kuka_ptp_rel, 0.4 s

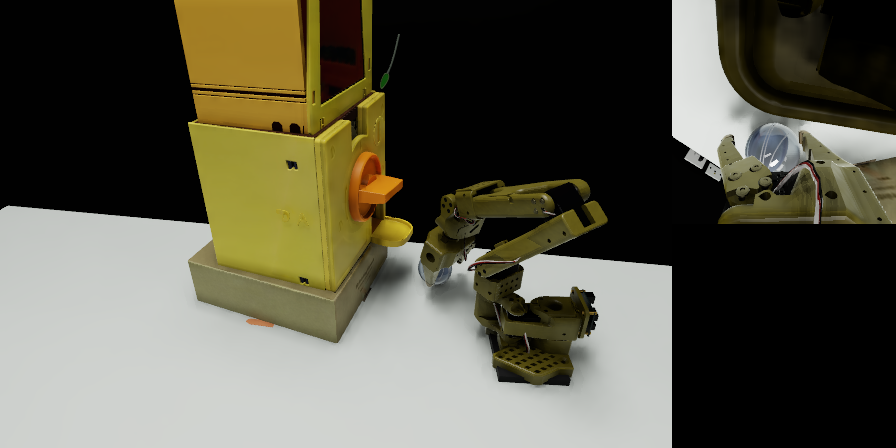R joints 54 -42 68 48 -77, 80 -122 26, 16 -25 -96, 70 71 -7, 55. Camera 141 453 446, 13 -86 -50, -99 -12 -5

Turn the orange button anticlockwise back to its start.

PTP_REL {A1 -3.27, A2 -5.98, A3 0.39, A4 1.73, A5 5.08}
GRIP(63.1)
